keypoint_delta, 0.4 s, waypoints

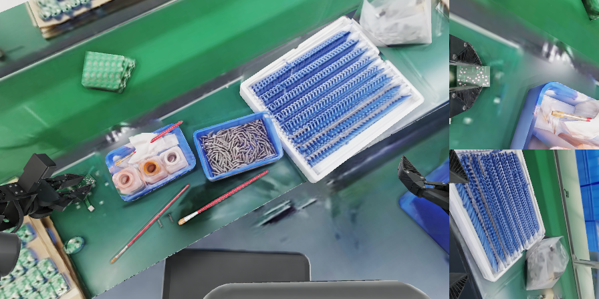R 407 632 178, -14 59 80, 99 1 16, 108. L -369 835 141, 34 87 37, 74 0 -67, 29. Camera 854, 0 96 27, 100 0 0

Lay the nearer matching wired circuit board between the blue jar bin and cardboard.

L499501500513500489489500511
